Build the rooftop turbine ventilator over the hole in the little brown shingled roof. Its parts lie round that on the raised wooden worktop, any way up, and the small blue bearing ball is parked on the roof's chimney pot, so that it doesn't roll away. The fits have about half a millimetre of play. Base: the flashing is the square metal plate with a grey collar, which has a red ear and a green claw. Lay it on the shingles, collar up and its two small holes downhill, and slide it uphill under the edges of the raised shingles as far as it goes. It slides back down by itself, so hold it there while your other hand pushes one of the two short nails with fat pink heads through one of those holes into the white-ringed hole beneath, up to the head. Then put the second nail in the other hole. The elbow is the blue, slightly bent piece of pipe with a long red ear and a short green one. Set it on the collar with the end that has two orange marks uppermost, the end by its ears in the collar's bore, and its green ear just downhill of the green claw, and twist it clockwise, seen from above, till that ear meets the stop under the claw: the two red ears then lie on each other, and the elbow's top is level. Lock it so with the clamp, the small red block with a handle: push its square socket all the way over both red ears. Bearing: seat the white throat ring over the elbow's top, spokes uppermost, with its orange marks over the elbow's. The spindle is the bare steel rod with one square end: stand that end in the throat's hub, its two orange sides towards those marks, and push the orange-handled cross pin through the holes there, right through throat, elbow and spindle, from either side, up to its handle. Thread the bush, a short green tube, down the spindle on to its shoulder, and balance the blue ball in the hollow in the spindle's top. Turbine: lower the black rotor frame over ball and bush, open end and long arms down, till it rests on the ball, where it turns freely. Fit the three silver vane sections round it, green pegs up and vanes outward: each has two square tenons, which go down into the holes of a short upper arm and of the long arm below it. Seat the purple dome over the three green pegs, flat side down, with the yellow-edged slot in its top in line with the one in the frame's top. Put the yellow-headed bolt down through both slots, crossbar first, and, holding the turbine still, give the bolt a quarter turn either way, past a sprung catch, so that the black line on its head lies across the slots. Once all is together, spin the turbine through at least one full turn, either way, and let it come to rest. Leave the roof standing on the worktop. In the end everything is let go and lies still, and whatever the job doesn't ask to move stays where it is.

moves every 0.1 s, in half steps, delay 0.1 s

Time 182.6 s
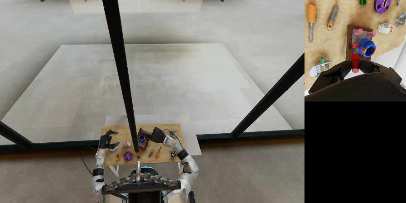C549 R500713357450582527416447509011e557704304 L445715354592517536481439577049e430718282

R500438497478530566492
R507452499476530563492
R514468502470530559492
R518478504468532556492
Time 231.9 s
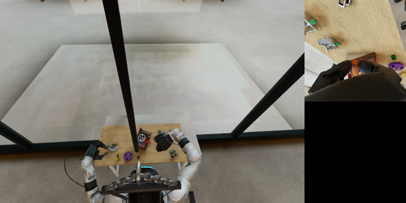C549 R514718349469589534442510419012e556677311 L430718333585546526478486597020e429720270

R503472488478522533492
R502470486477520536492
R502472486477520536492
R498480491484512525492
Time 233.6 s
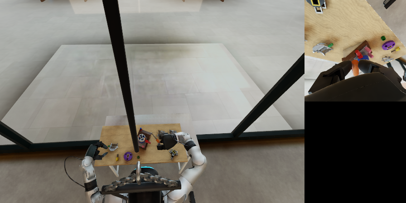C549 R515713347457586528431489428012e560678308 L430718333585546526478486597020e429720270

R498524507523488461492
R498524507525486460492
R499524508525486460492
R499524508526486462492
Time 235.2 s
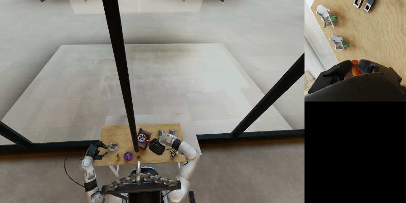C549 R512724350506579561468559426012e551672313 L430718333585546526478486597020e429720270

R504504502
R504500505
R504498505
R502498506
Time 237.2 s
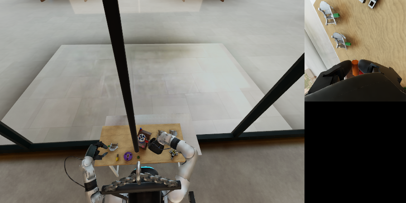C549 R510724351505578562469561427012e548670314 L430718333585546526478486597020e429720270

R493506501
R491502502
R488500502
R485500504
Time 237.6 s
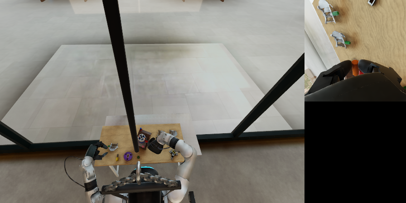C549 R509725352505578562469560426012e546670315 L430718333585546526478486597020e429720270

R485500504
R484500502
R482500504
R484500502
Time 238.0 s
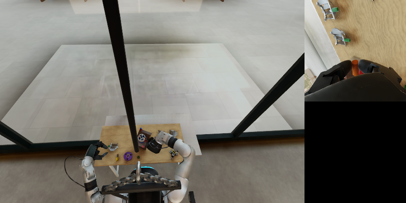C549 R507725353506578562469560426012e544670316 L430718333585546526478486597020e429720270

R482500504
R482500504
R485500504
R485498504
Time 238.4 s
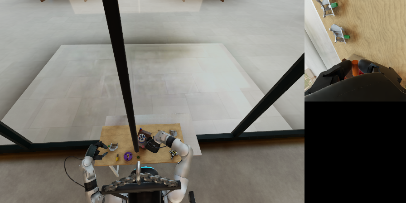C549 R505725353506578562469560427012e542670316 L430718333585546526478486597020e429720270

R484498502e480494503
R484500502
R484502502
R484500505
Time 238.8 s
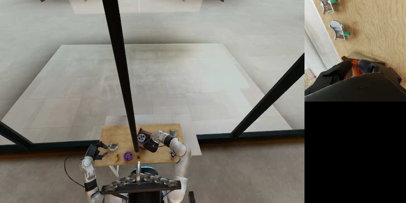C549 R502725354506578562469560426012e539670317 L430718333585546526478486597020e429720270

R485500504
R487500503
R485500504
R487500503
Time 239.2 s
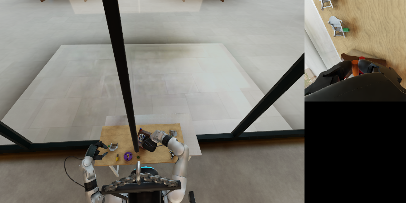C549 R500725355506578562469560426012e537670318 L430718333585546526478486597020e429720270

R485500504
R500500500500500500492
hold
hold
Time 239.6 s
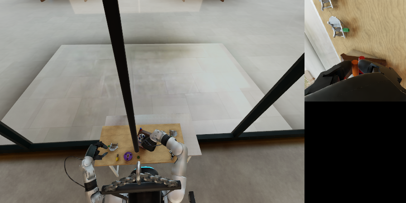C549 R500725355507579561469560426012e536670318 L430718333585546526478486597020e429720270

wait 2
R493500501
R487502503
R487500503498500501492
R500500500500500500492
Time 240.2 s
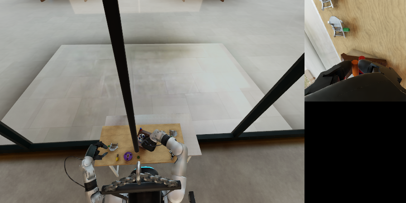C549 R500725355507579561469560426012e536670318 L430718333585546526478486597020e429720270

hold
R499500498
hold
hold
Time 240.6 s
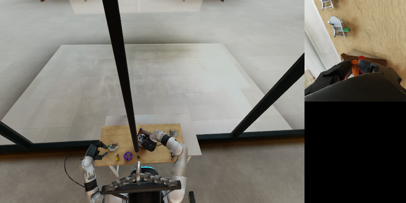C549 R500725355507579561470560426012e536670318 L430718333585546526478486597020e429720270

R500498500498500501492
R500496497498500504492
R497496500
R494498499
R491498502
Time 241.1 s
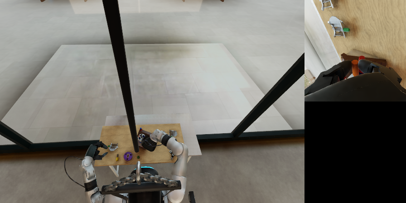C549 R500725355506579561469560426012e536670318 L430718333585546526478486597020e429720270

R488498502
R487498503
R487498503
R490498503
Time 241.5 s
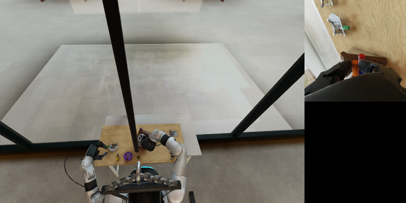C549 R498725356506579561469560426012e535670318 L430718333585546526478486597020e429720270

R490498503
R493498501
R496498501
hold
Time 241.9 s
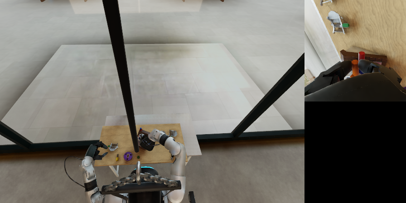C549 R497725356506579561469560426012e533671318 L430718333585546526478486597020e429720270

hold
hold
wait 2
R497498500500500500521
R497500500500500500521
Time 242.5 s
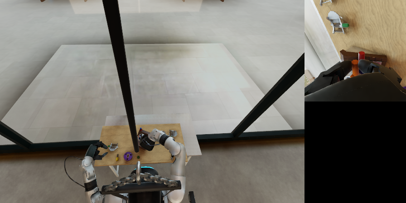C549 R497725356506580560469559426012e533671318 L430718333585546526478486597020e429720270

R497500500500500500517
R503500500500500500511
R503500500500500500508
R503500500500500500507
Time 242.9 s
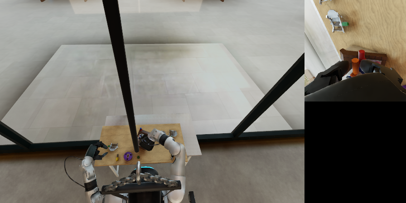C549 R496724356505579561469559426022e533671318 L430718333585546526478486597020e429720270

R503502500499500498506
R503502500499500498505
R503502500499500498505
R503502500500500500505
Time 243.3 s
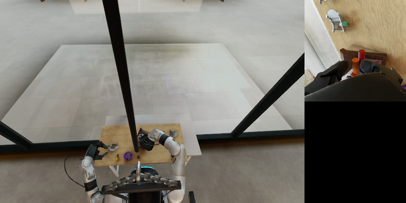C549 R496724356505580560468559425023e533671318 L430718333585546526478486597020e429720270

R503500500502500499505
R502500499502500499505
R502502499500500500505
R501492492499500498505
R502482486
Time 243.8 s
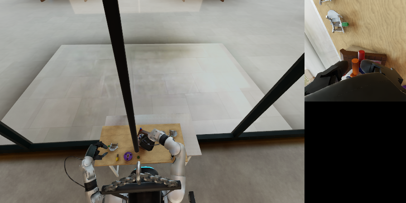C549 R497724356506579560469559426023e534670318 L430718333585546526478486597020e429720270

R499470476
R492464468
R478476453491506515505
R467492442486514527500
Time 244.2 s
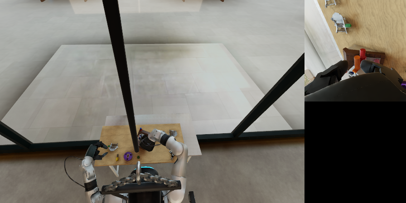C549 R497719353507579561468560426023e536667317 L430718333585546526478486597020e429720270

R453502428480526542505
R445502418479534550505
R438498432481544551505
R438494447483550546505
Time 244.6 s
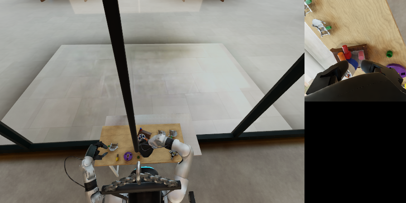C549 R490721340498586551441540430024e543671316 L430718333585546526478486597020e429720270

R446500474480556539505
R459506490476560534505
R465516497470560526505
R469520496465558523505
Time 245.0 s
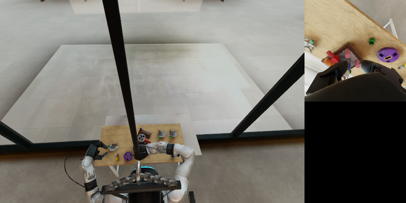C549 R484724337498591541414519453024e546679316 L430718333585546526478486597020e429720270

R475530494458554518505e491558505
R480534491454552516505e488558502
R484534490457546511505
R486530488461538508505
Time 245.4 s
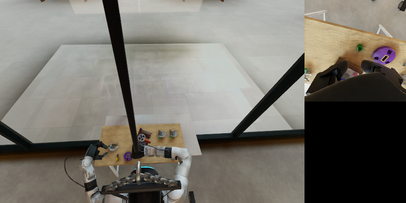C549 R481731335501599516402504479025e544687317 L430718333585546526478486597020e429720270

R488528489467530506505
R490528487472522504505
R493514491484512502500
R493504495492506503500
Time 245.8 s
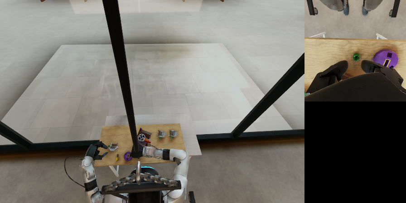C549 R480737334501600500400501494025e542692317 L430718333585546526478486597020e429720270

R493496495
R493496495
R492496493
R494496492
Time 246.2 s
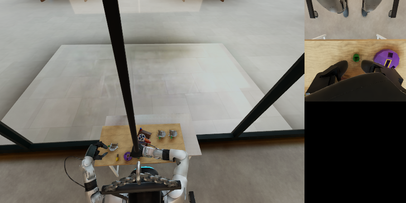C549 R480737334501600499400501495025e542692317 L430718333585546526478486597020e429720270

R495496494
R496496495
hold
hold
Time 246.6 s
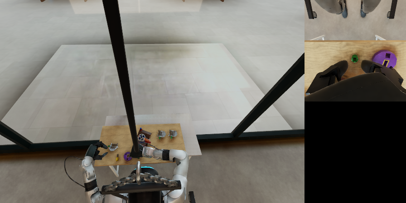C549 R480736333500600499400500495025e542693316 L430718333585546526478486597020e429720270

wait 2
R500512500
R501520502
R501524504502502499500
R503522508
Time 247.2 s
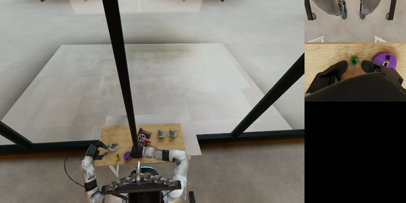C549 R480739333499600497400499495025e542694316 L430718333585546526478486597020e429720270

R502520506
R502520506
R502520503
R502520503
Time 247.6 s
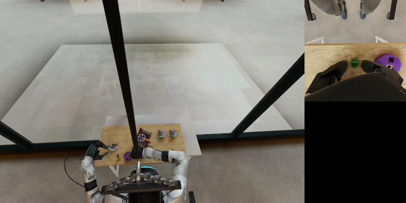C549 R479742333499600497400499496025e541695316 L430718333585546526478486597020e429720270

R502514503
R501508504
R501504504
R501502504
